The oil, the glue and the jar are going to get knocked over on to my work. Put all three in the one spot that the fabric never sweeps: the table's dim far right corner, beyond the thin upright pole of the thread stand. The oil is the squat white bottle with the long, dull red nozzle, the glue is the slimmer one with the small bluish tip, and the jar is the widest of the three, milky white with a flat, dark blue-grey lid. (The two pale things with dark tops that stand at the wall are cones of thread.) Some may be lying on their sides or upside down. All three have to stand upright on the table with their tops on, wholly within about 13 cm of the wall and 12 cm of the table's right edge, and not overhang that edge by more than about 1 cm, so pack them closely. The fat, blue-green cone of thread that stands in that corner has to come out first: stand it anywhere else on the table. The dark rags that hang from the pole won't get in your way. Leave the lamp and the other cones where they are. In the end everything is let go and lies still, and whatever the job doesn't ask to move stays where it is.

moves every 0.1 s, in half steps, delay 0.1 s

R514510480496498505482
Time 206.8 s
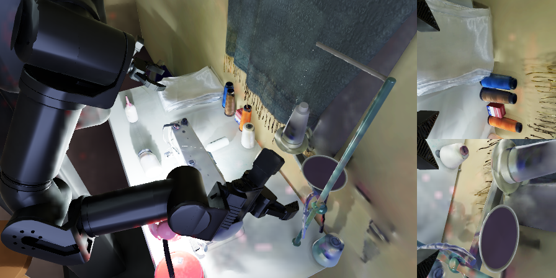C549 R552669350564560548561498421103e428617309 L461692498581558514516502401104e359611435

R529518458493494508482
R544520442490494509485e566490440
R547522441489494511493e572486438
R542520441490494509500
R545520447492494510500
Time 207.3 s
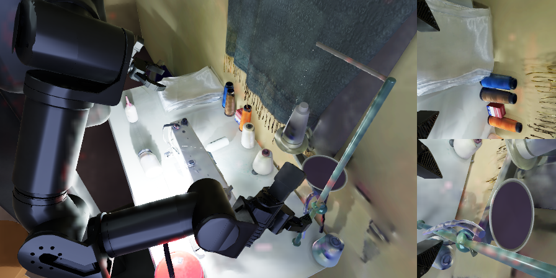C549 R559674340556568547565498424085e440616300 L461692498581558514516502401104e359611435

R547522445489494511500
R550518449489492511500
R550522455489492511500
R554526455489494511500
R553524458489494511500
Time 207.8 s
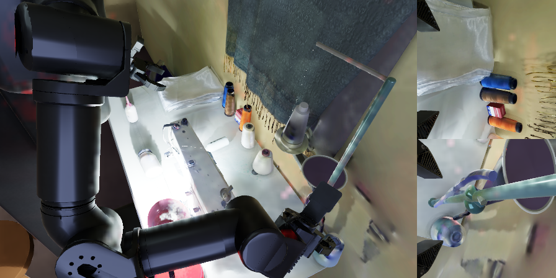C549 R570680327546577544570499428085e458612294 L461692498581558514516502401104e359611435

R555530468489494511500
R556534479492494510500
R551532486494494509500
R537520489496498505500
R525520501
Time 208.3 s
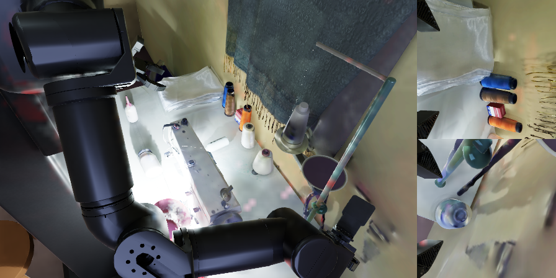C549 R581688320537584540573500432085e476609294 L461692498581558514516502401104e359611435

R517524511
R512524513
R511518511500498500500
R510514508
R508514507
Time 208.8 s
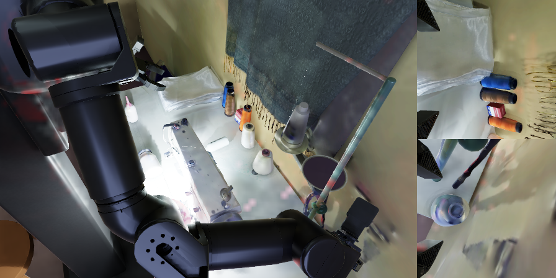C549 R586693321536584539574500432085e482609298 L461692498581558514516502401104e359611435

R506514507
R506514507
R508512507
R506508507
R503502503
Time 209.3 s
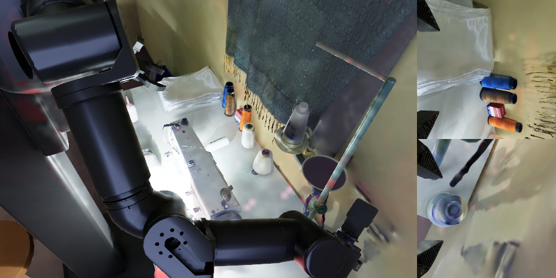C549 R587696323536584540574500432085e484610300 L461692498581558514516502401104e359611435

hold
hold
R511522511497500501500
R519540518
R515536521
R516528515
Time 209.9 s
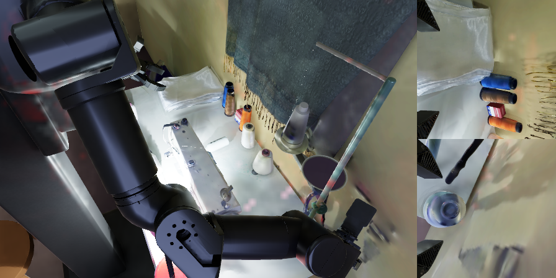C549 R589701325536585539574500433085e488610304 L461692498581558514516502401104e359611435

R515524512
R511522515
R510518513
R509516510
R508512507
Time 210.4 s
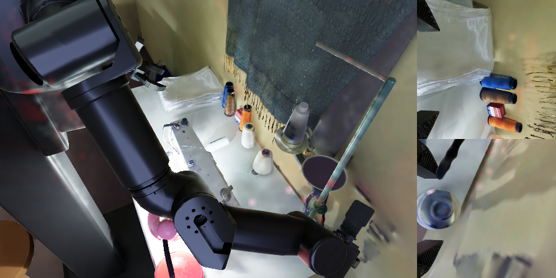C549 R592707327536585539574500433085e494609310 L461692498581558514516502401104e359611435

R508512507
R508512507
R507512509
R506506507
R503502503
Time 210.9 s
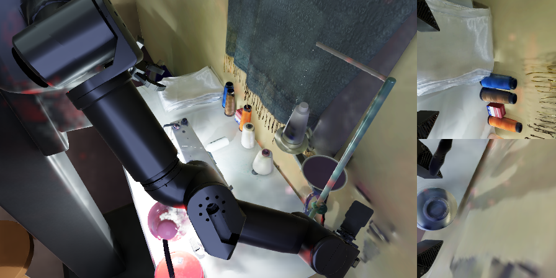C549 R593710328536585539574500432085e498608315 L461692498581558514516502401104e359611435

hold
hold
hold
R499500502500500500460
R499500502500500500460
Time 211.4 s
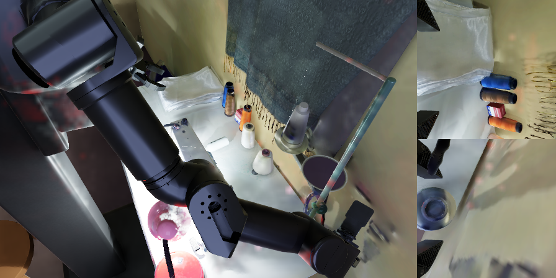C549 R593710329536585539574500432082e499608315 L461692498581558514516502401104e359611435

R499500502500500500460
R498500499500502500460
R500500500500502500460
R498500499500500500460
R500480500
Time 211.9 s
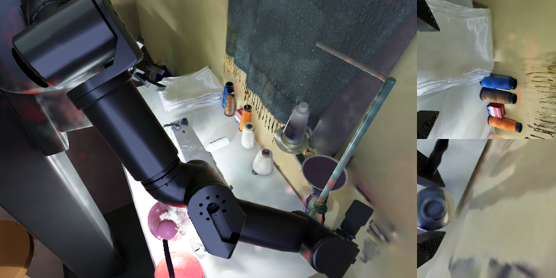C549 R593710329536585538573500432063e498608314 L461692498581558514516502401104e359611435

R500462500
R504442500
R503434497
R503456499
R503482499
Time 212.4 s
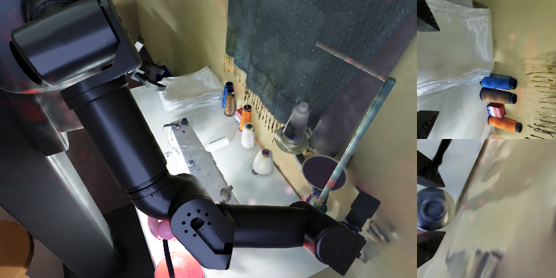C549 R593700329536585538573500432063e492610309 L461692498581558514516502401104e359611435

hold
hold
R502496501
hold
hold
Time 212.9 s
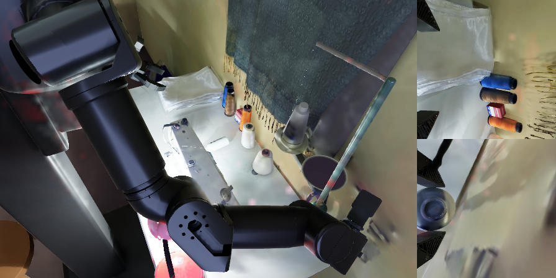C549 R593699329536585538574500432063e492610308 L461692498581558514516502401104e359611435

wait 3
R482500491 L480502486501500498466
R463500484 L458504471500500496466
R452504475 L439514463498500499471e458460503
R452506475 L437514464498500499484e454456514
R449506476 L433514457
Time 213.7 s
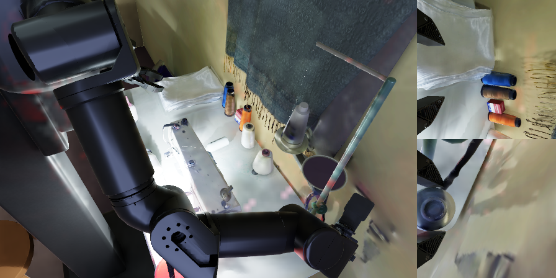C549 R587699326536585539574500432063e485611303 L455692494583554515516502401072e355606434

R445504476499498502490 L428516454498500499500
R462504483 L452512470e473470515
R462504481 L449516471e472468528
R455500482 L443510465498506499500
R463504484 L451514472
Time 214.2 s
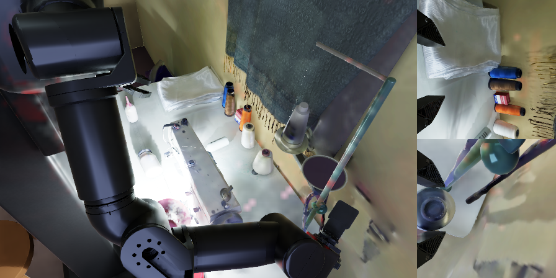C549 R578699323535585539574500433063e476611297 L444693487584552515516502401071e348599436

R460506487 L449514478
R452502490 L440510477e485480522
R461506491 L449516482e483480532
R459506488 L448518480499502502500
R453502488 L441514481
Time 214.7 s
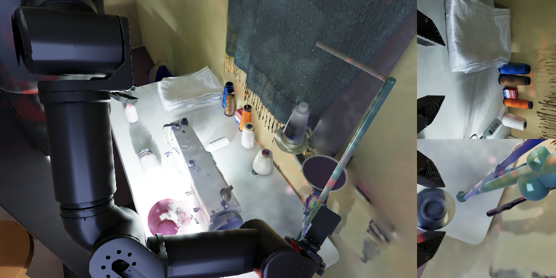C549 R567700319535585539574500433063e466611293 L430696482584553514516500401071e345595439

R462504492 L450518485e499498513
R472508495 L452518490e501502520
R478506496 L442518488498504499500
R475510497 L432526488
R471510497 L446526494
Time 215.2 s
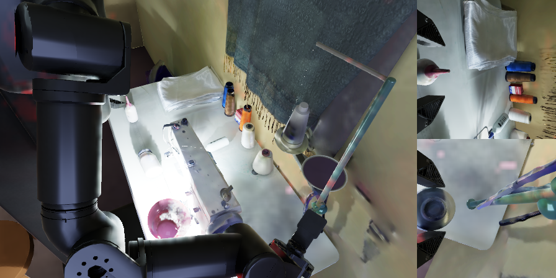C549 R559700318535585539574500433063e458610291 L416699478585552512515500401071e345596441

R467510496 L457528494
R462512494 L462530494
R462512494 L464530494e526534515
R475508497 L479520498e516520515
R486518499500498500490 L503524499499502502500
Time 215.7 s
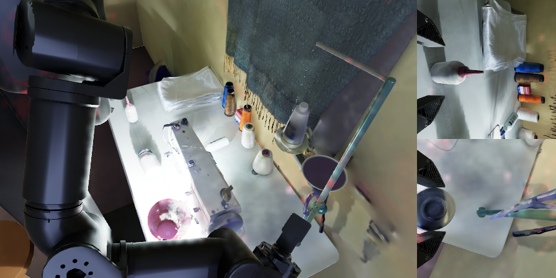C549 R551703317535585539574501433063e452610290 L404705476585552513515500401071e351603442

R492526499 L516524504
R488532497 L516524502
R489526500 L514520501
R495514502 L511512500
R499512502 L511508500e503502508
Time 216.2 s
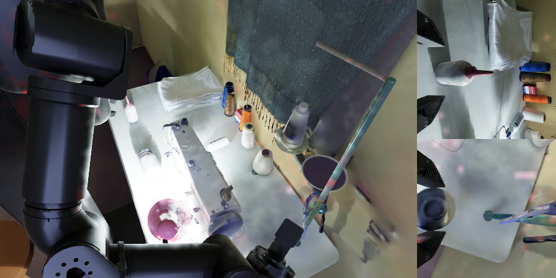C549 R549707316534585540575500434063e451611291 L406710477584553512514500401071e356608444

R504510501 L511510500e503502510
R502512501 L513512501
R501512503 L514510503e505504504
R501512503 L514508503e503502503
R501510503 L510508502e500500504
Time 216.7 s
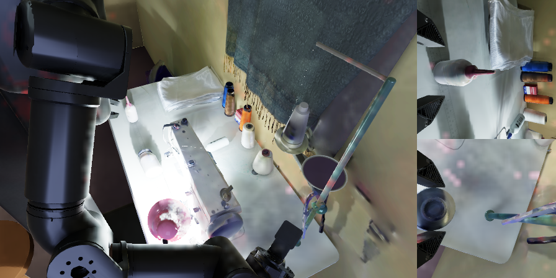C549 R549709316534585539575500434063e452611292 L408713477584552512515500401071e359611446

R501506503 L506504502e497496503
Le492494499
Le490492498
Le490492498
Le490492498
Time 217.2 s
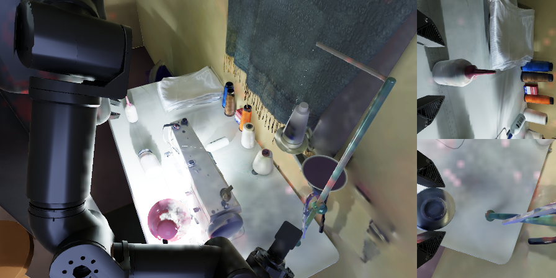C549 R549710316534585540575501434063e452612292 L409714477584552512514500401071e360612446

Le490492498
Le490492498
Le490492498
R500500500500500500522 Le489490500
R500500500500500500522 Le489490500
R500500500500500500520 Le489490500
R498500499500500500509 Le489490500
Le489492500
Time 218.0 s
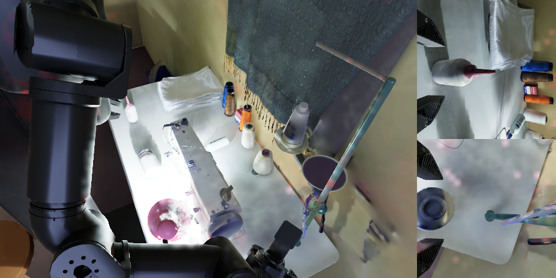C549 R549710317535585540575500434083e452612292 L409714477584552512514500401071e360612447

Le490492498
Le490492498
Le490492498
R493482491 L511512498501500503500e504504500
R485464483 L520524497e523518502
R480452475 L530524501
R478452474 L532524502
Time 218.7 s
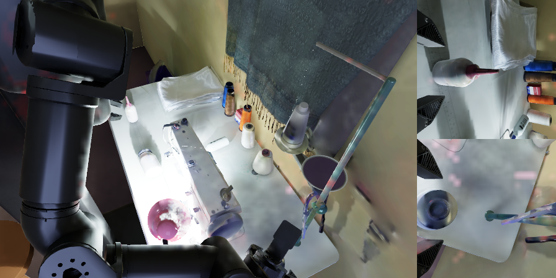C549 R547706315535585540575500434084e449610290 L411716477584553513514501401071e362613447

R482456476 L529518498
R487472484 L520512499
R490478487 L518510498
R491478490 L518510498
R492478488 L518510498
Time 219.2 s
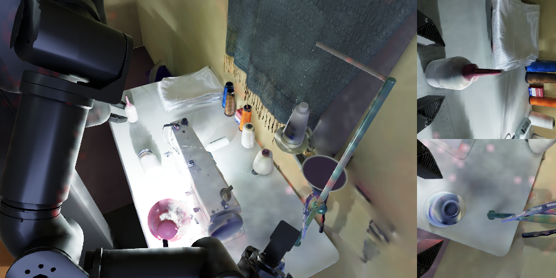C549 R544698311535585539575500434084e444606287 L416720478584553513515501401071e368617448

R493482491 L513508499
R494486493 L513506499
R496486494 L511506498
R496486494 L508508497
R494486493 L510508495
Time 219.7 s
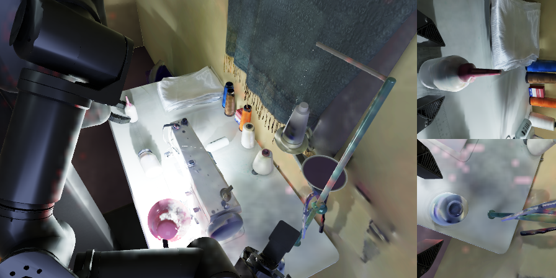C549 R542694309535585539575500434084e441604285 L419722478584553513515501401071e372620449

R495490496 L510506497
R497494497 L507502498e499500502
Le493496502
Le491496501
Le490494503
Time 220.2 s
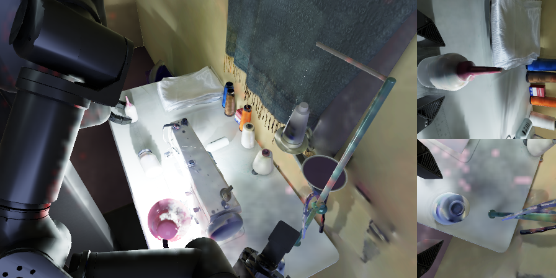C549 R542692308535585539575500434084e440603284 L420722478584553512514501401071e374621449

Le490494503
Le490494503
Le490494503
Le490494503
Le490494503
Le490494503
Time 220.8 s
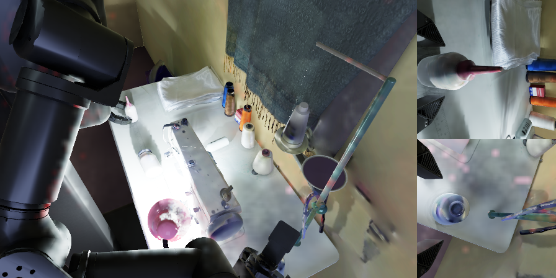C549 R541692308535585539575500434084e440603284 L420723478584553512514501401071e375621449

Le490494503
L500500500500500500460
L500500500500500500460
L500500500500500500460
L500500500500500500460
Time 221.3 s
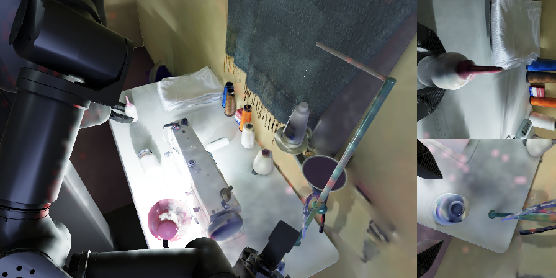C549 R541692308535585539575500434084e440603284 L420723478584553513514501401047e374621449

L500500500500500500460
L500500500500500500460
L500480500
L500460500
L488436491e380412494
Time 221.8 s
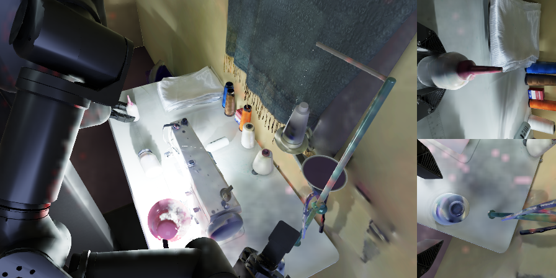C549 R541692308535585539575500434084e440603284 L422721479584553514516501401047e369618448

L482432486
L487460489
L490484494
L494498500
hold
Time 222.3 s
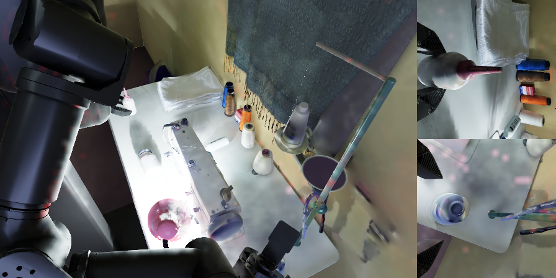C549 R541692308535585539575500434084e441603284 L420711477584553512514500401047e353605447

L499500504
L499500504
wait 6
R508484524500494500487 L527494487498510499490
R515468549502486501486 L553488475499520497490
R516472543503488499489 L543488478499518497490
R516472541503488499495 L539490477500518500490
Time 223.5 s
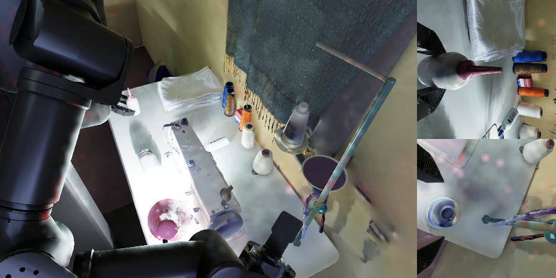C549 R542689312532585541578501437075e442602283 L425710476585553507508500400047e352604449

R514468553502484501500 L553488469500522500490
R522456564502480501500 L565482465499526497490
R513472544502488501500 L542490476499518497490
R510472545503488499500 L544488476499516497490
R506468556504484501500 L554486467499522497490
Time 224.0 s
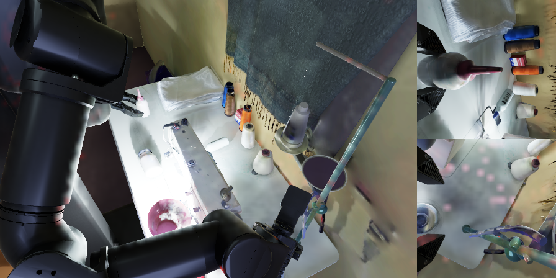C549 R546681324526585546585503447071e449601281 L437708470585552492491500400047e353603455

R512458567504480500500 L568480462501526496490
R508472544503488499500 L547486478501518498490
R501474546503488499500 L546484475499518497490
R494470558502484501500 L553486469500522500490
R495460569503480499500 L568478464501524498490
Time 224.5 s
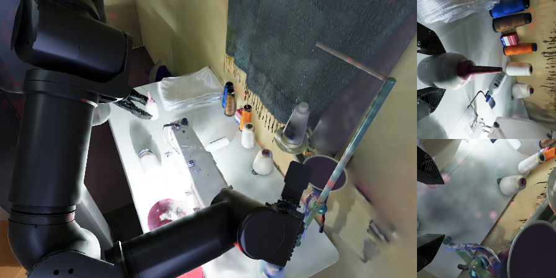C549 R547674336519584551591504458071e455600280 L449705463582552477473500404047e354604461

R496474548503486499500 L548482476501516498490
R493476546503486499500 L546484475501518498490
R484474556503482499500 L552484467500522500490
R484466569503478499500 L569476467500524496490e528518517
R488478547503486499500 L547482478500516496490e520514508
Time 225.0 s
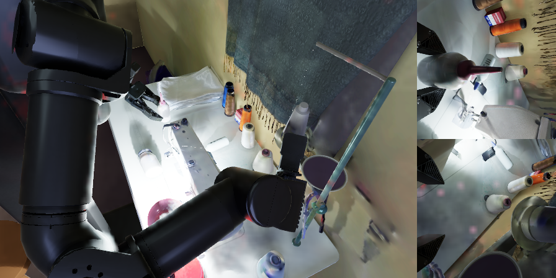C549 R544666350512582555596505473071e461599280 L461701456577552463457500410047e359605466

R488476547503486499500 L547482478501516498490
R480476557503482499500 L554482465500522500490
R477468568503478497500 L570472465501524498490
R486478546503486499500 L549480478503516499490
R486480546503486499500 L546478477503516499490
